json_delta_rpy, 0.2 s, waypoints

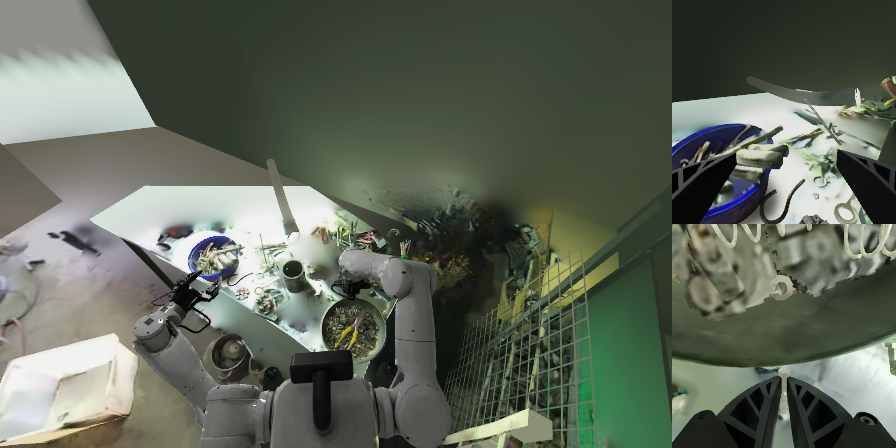R 471 -105 12, 0 0 -100, 12 99 0, 4. L 463 426 212, 90 -33 -27, -34 -94 1, 90. Camera -84 -28 1147, 64 -2 -77, -4 -100 -1

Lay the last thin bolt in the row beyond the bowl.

{"right": {"position": {"x": -0.7, "y": -0.3, "z": 4.4}, "rotation": {"roll": 0.0, "pitch": 0.1, "yaw": 0.1}, "grip": 0.00}}
